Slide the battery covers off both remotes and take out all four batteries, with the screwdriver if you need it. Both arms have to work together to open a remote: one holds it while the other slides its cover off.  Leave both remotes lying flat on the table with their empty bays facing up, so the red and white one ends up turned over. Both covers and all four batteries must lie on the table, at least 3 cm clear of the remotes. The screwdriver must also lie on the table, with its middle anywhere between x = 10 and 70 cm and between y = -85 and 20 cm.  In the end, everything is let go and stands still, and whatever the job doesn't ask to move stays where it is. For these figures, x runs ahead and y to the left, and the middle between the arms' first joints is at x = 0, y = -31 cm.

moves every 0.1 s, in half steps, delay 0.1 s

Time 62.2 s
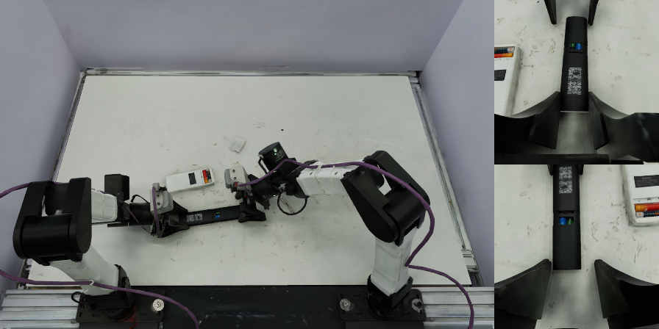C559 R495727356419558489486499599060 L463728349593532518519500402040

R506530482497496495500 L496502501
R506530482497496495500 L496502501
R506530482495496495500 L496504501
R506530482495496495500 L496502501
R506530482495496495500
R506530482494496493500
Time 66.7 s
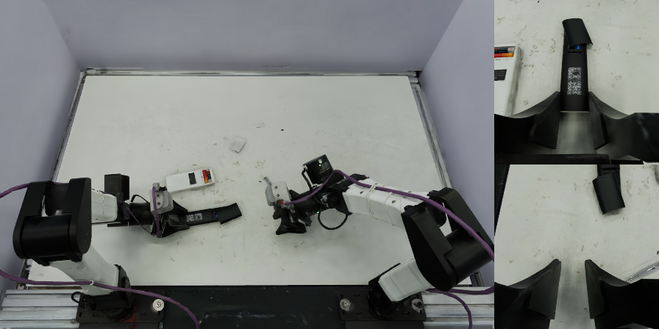C559 R519721342420559488485499599032 L463728349593532518519500402040

R505548488
R506548490
R504538493
R504532493
R504522493
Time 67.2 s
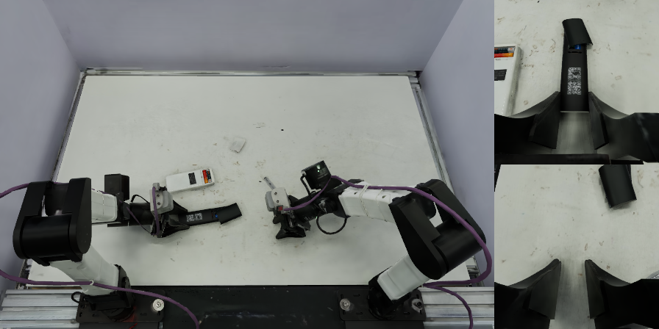C559 R519727341420559487484500599032 L463728349593532518519500402040

R506518490
R507516488
R509518487493498498500
R509518486493498498500
R509518486493498498500
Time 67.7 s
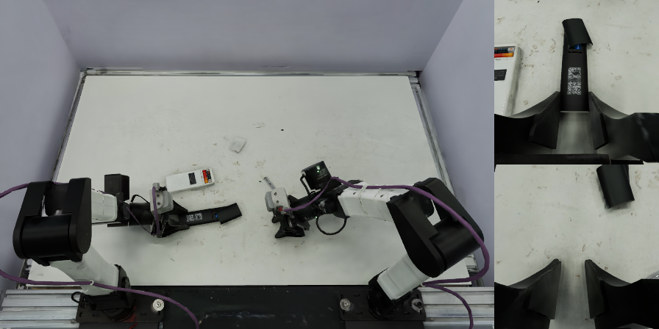C559 R519728342420559488483498599032 L463728349593532518519500402040

R509518486493500498500
R509518486493500498500
R509516486491500498500
R509516487493498498500
R507514488493498498500
R507514488491498498500
R509514487491500498500
R507514488491500498500
R509514487491500498500
R507514488491498498500
R507514488493498498500
R507514488491498498500
R507514488493500498500
R507514488493500498500
R507514488493500498500
R509516486493498496500
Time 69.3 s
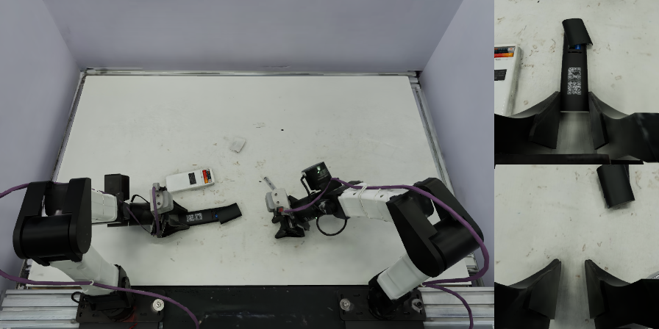C559 R519728342419558488483497599032 L463728349593532518519500402040

R509516486491498496500
R509514486491498496500
R509514486491500496500
R509512487493500498500
R509512487493500498500
R502486491497500497530
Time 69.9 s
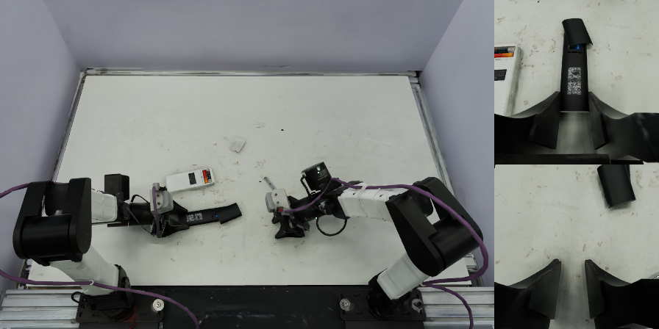C559 R519728342420558488483498599032 L463728349593532518519500402040

R497458495499500496530
R462446521499486494523
R429442554497472495500
R398456580495456495500
R396484572488448493500
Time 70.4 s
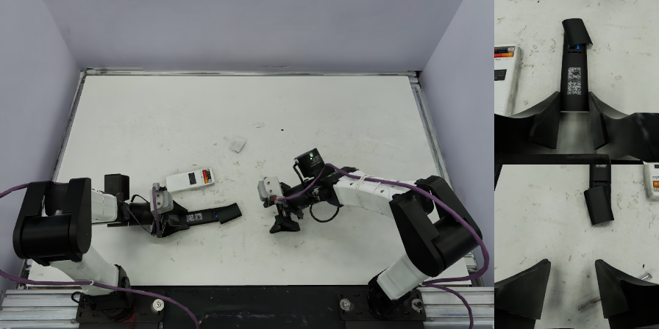C559 R509718352420558483475493597062 L463728349593532518519500402040

R425510530484456492500
R448516496484466492500
R475524465484478494500
R482526461486486495500
R484524469491492498500
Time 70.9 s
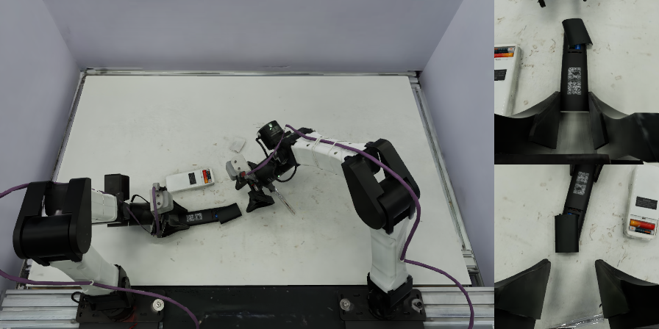C559 R497721358427559467458498591062 L463728349593532518519500402040

R484522477493494498500
R488518482494496499500
R494518483491498498500
R498516484491498496500
R500514484491498496500
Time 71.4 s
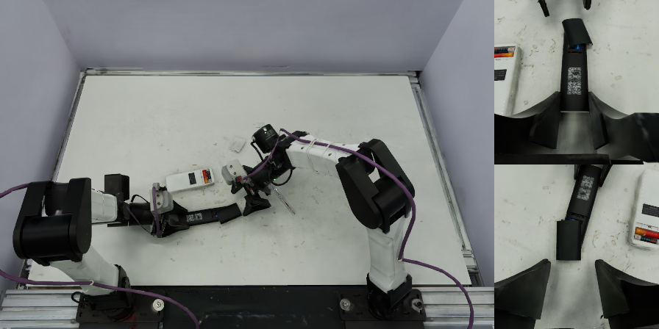C559 R495722358427559466456497590062 L463728349593532518519500402040

R502514481491498496500
R502514483491498496500
R502514483491498496500
R502514481491498496500
R502514481491498496500
R502514481491498496500
R502514483491498496500
R502514483491498496500
R502512483491498496500
R500510484491498496500
R500510484491498498500
R501508485491498498500
R503508485491500498500
R503508485493500498500
R503508485493500498500
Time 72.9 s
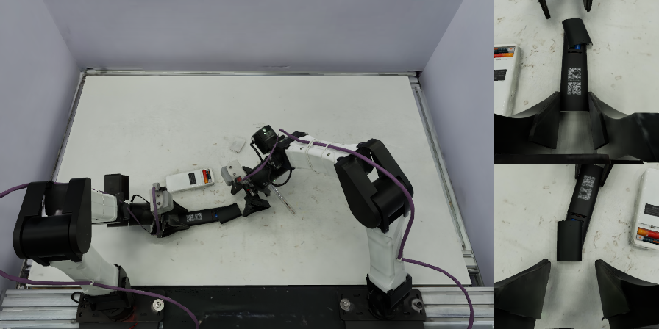C559 R495723357427559465456498590062 L463728349593532518519500402040

R503508485493498498500
R501506487493498498500
R501506487493498498500
R501504487493498498500
R501506487493498498500
R501504487493498498500
R495514481493498498500
R492524475493498498500
R490532474493498498500
R490538474493500498500
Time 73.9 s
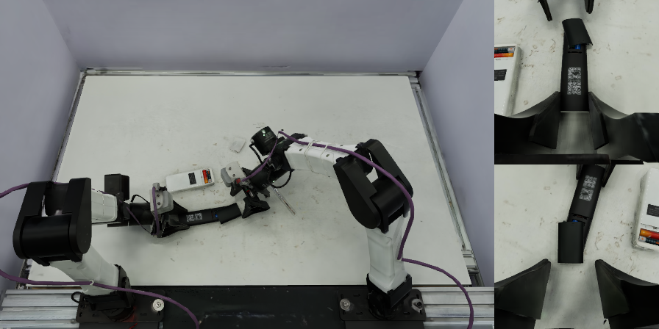C559 R494724355427559465455499589062 L463728349593532518519500402040

R492538483493500498500
R493536489
R496526493
R498520492
R502516489
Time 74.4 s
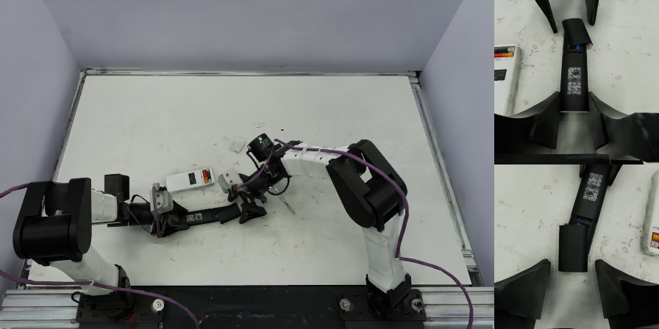C559 R492728355427558465456499590062 L463728349593532518519500402040

R503516487495500495500
R505516486495500495500
R505516486495500495500
R505516486495500495500
R505516486495500495500
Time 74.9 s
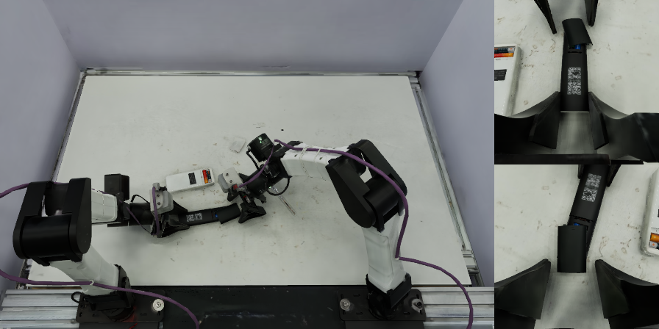C559 R492728355426558465456498590062 L463728349593532518519500402040

R507516486495500495500
R507516486494500493500
R507516486496498493500
R507516488496498493500
R507516488496500493500
R507516488496500493500
R507516488496498493500
R507516488496500493500
R507516488496500493500
R507516488496498493500
R507516488496500493500
R507516488496500493500
R507516488496498493500
R507516488496500493500
R507516488496500493500
R507516488496498493500
R507516488496498493500
R507516488496500493470
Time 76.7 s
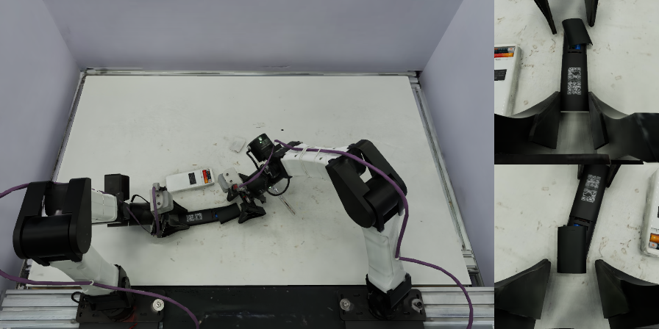C559 R492728355426557465456498590062 L463728349593532518519500402040

R507516486496500493470
R507516488496498493477
R507516488496500493493
R507516488496500493493
R507516488496500493493
R507516488496500493490
R507516488496500493490
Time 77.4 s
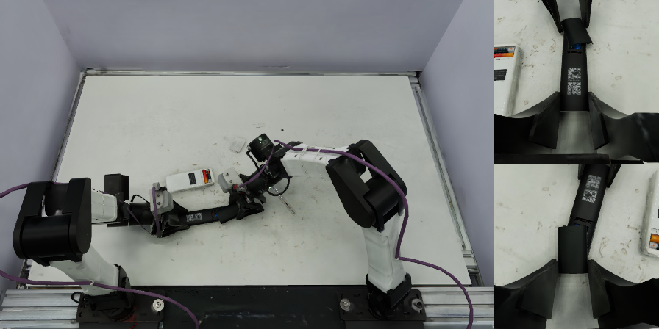C559 R492728355426557465456499590039 L463728349593532518519500402040

R507516488496500493490
R507516488496500493490
R507516488496500493490
R507516488496500493490
R507516488496500493490
R507516488496500493490
R508504490496500493490
R508492492496500493504
R509472496496500493490
R511452502497500495493
R544434496497502495493
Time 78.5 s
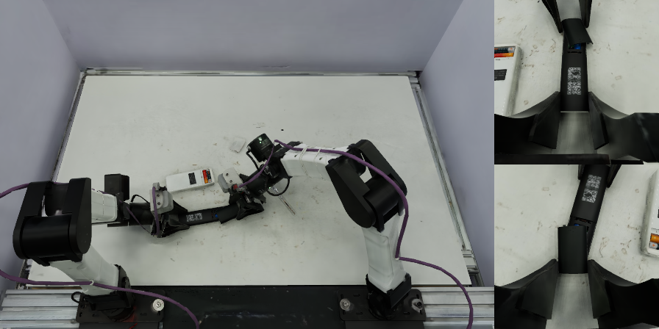C559 R492728354427558464456500590039 L463728349593532518519499402040

R574416493497506497493
R610428461500514498490 L497502503
R637454435500522500490 L497504503
R627488422500520502490 L497504503
R601504439505520505504 L497504503
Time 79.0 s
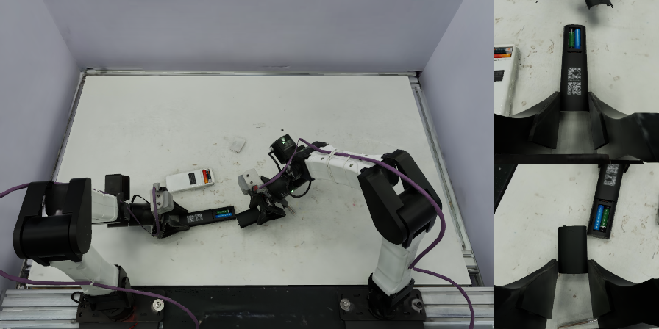C559 R509721345427560467462505592039 L464728349593532517518499402040

R551508482510512508500 L497504503
R522514507512508507490 L497504503
R500514525512504507490 L497504503
R496520526510502508490 L497504503
R499526521505502505490 L497504503
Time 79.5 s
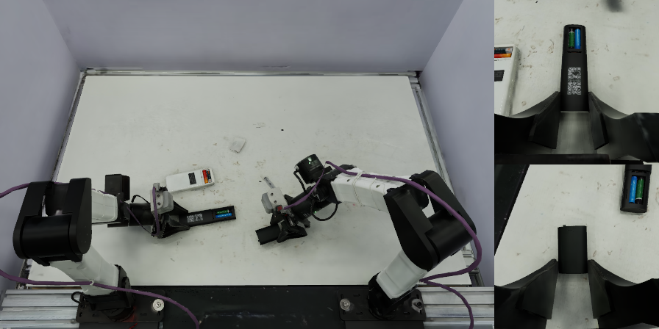C559 R519725338425559472468504595039 L464728349593532517518499402040

R500528518505502503490 L497504503
R498518519505502505490 L497504503
R498514519507502504504 L497504503
R503514514 L497504503
R507512511502504500490 L497504503
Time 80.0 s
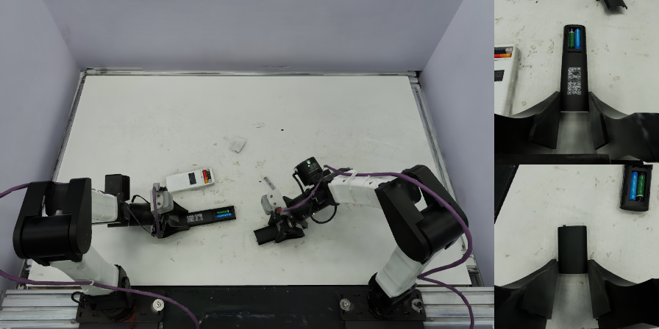C559 R518728339423558472467502595039 L464728349593532517518499402040

R510512508 L497504503
R510512508 L497504503
R512512507501504496504 L497504503
R512512507501504496490 L497504503
R512512507501504496493 L497504503
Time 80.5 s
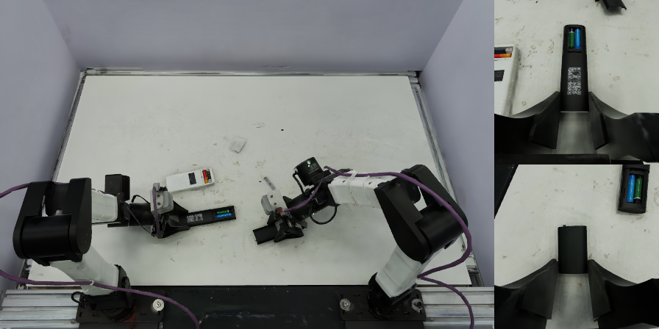C559 R517728339422557473467500594039 L464728349593532517518499402040

R512512507499504494493 L497504503
R512512507499504494522 L497504503500500502527
R512512507499504494522 L497504503500500502527
R512512507499504494519 L497504503500500502526
R512512507501504494500 L495504505
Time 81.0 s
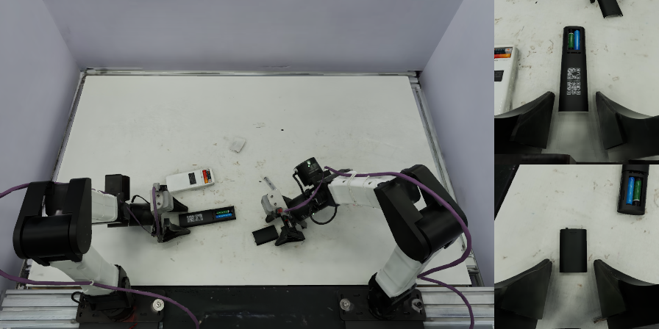C559 R517728339422556472467501594059 L464728348593531517518498402064

R513512509501504494500 L495504505
R513514509501504494500 L495504505
R513514509501504494500 L495504505
R512488507501504494500 L495504505
R509462504501504494500 L495504505
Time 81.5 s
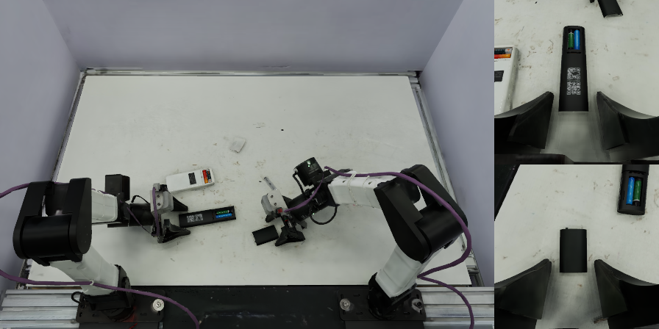C559 R517728339422556472467501594060 L464728348593531517518499402065

R507422502501502494500 L497474505
R500380502 L497444505
R509366520506508499500 L501400506
R524376523503514497500 L513358509502500493500
R568420533498530490500 L551362525502516483500
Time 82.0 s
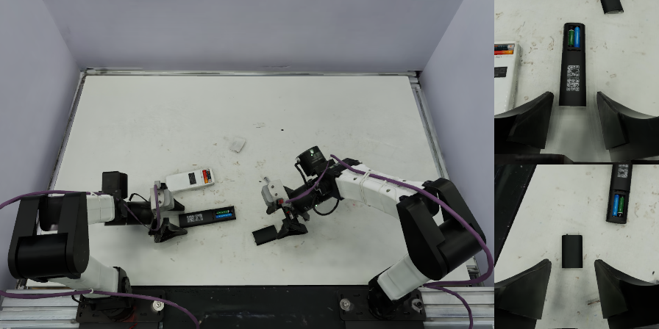C559 R517714340422557474468499595060 L462723348590538519520500402066

R600454548492546485500 L587388531496530476500
R623472565494556485500 L626432538487544472500
R626474571496558484500 L644454550489548470500
R623478569497556486500 L652450567498550466500
R623478569497556486500 L656440578505552460500
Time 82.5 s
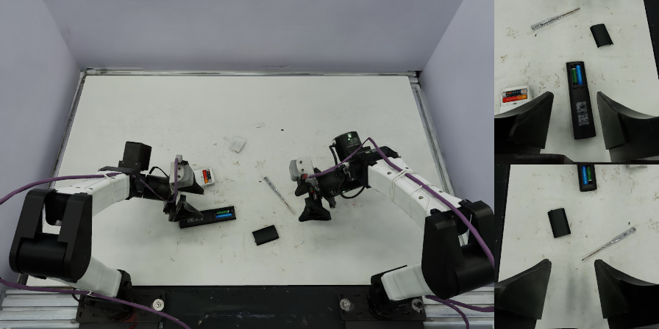C559 R535707350421562495497503600060 L477713355592538500503493400066

R622474574499556486500 L658432577506554455500
R624468579503556485500 L658430569504558456500
R624468581503556485500 L656434557500560457500
R628472579503556485500 L651438546496560458500
R630476578501558485500 L622466520493550461500
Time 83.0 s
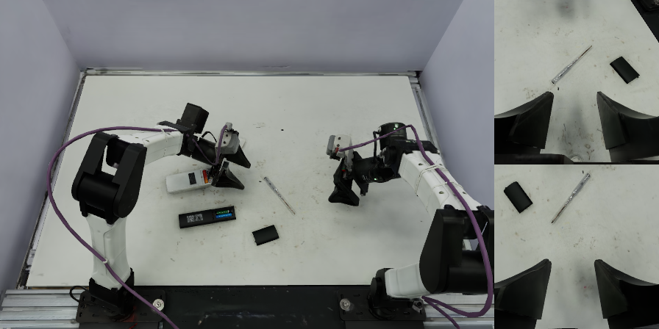C559 R557705362429567521532505595060 L506711374592530473473496404066

R630480578498558484500 L593492494487540464500
R612478572501550485500 L553508471484526469500
R596476568503542487500 L534506471487514470500
R565478548506528490500 L522484478491506471500
R543478535506518492500 L522460489496504468500
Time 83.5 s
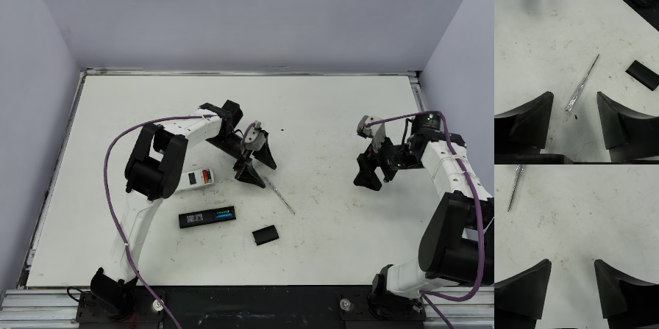C559 R577705373443573538560505579060 L519721375585525454455492411066

R529480526507510494500 L524446498498502467500
R522478524509506494500 L523442503498502467500
R522478524509506494500 L523442503498502467500
R522478524509506494500 L522442499497502470500
R522478524509506494500 L522442499499502469500
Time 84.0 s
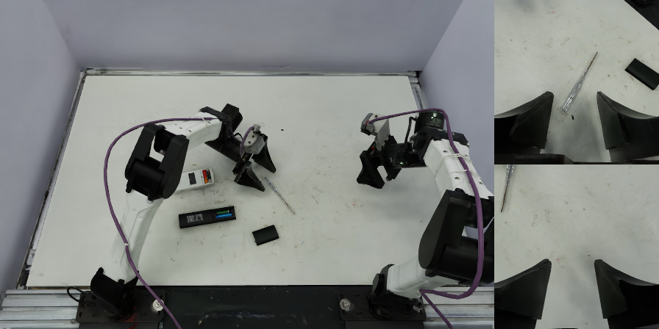C559 R578705373444574539562506578060 L519722375585525454455493411066

R520476524509504494500 L523442501499502469500
R520476524509504496500 L520442499497502470500
R520476524509504496500 L520442497495502470500
R520478522509504496500 L522442497495502470500
R520478522509504496500 L522442497497502470500
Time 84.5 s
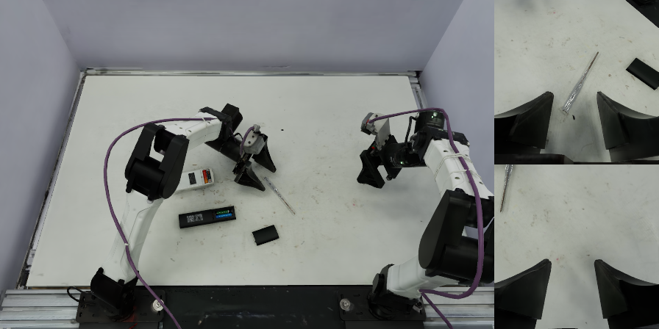C559 R578705374445574539562506578060 L519722375586525455455494411066

R520478522509504496500 L522442497497502470500
R520478522509504496500 L520442497495502470500
R520478522509504496500 L520438497495502470500
R517480521509504496500 L520438497495502470500
R511488514505502497500 L522438497497504470500
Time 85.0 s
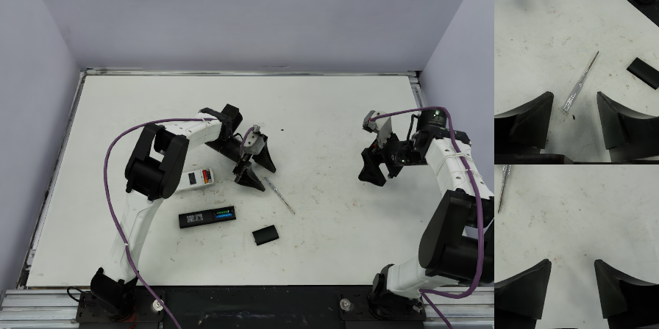C559 R579703375446573541563504577060 L519722375586525455455494411066

R506496507 L522438497497504470500
R505498503 L522438499497502470500
R504498501 L523438501497502470500
R502498501 L523440501499502469500
L522440499497502470500
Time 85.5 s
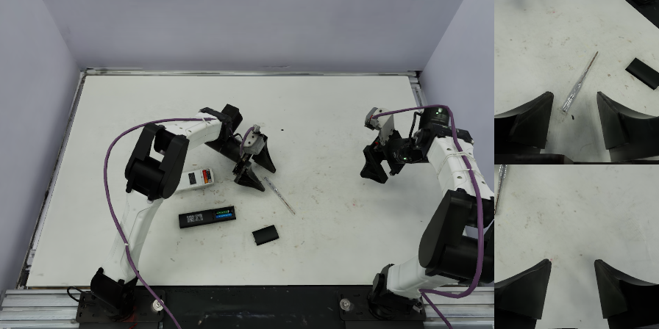C559 R580702376446573542564502577060 L519722375585525454455494411066

L522440499497502470500
L522440499497502470500
L520440497497502470500
L520440497495502470500
L520440497495502470500
